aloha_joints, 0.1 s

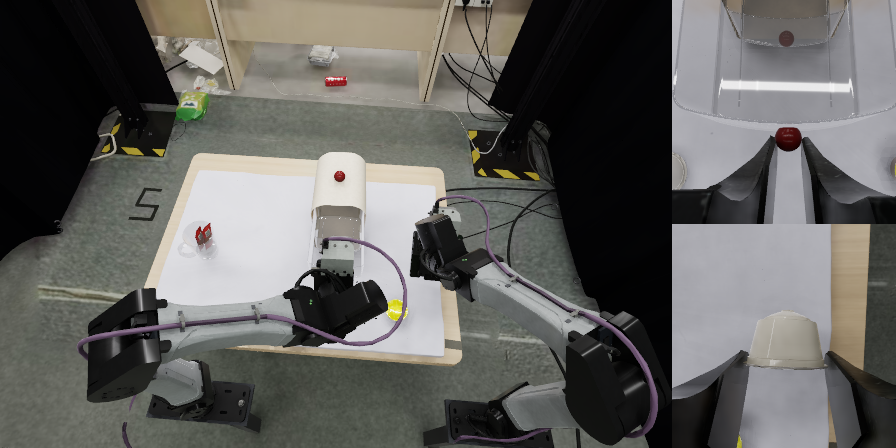R joints 31 86 51 -21 20 26, 317 -171 87, 63 -3 -78, -2 -100 2, 52. L joints -67 87 56 -25 -53 -52, 241 45 139, 87 1 -50, 2 -100 2, 17. Camera -88 25 880, 54 3 -84, 7 -100 1
[-1.169, 1.519, 0.974, -0.440, -0.929, -0.900, 0.19, 0.544, 1.498, 0.891, -0.369, 0.357, 0.449, 0.60]

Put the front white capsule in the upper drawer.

[-1.177, 1.522, 0.964, -0.477, -0.937, -0.922, 0.16, 0.544, 1.498, 0.891, -0.369, 0.357, 0.449, 0.34]
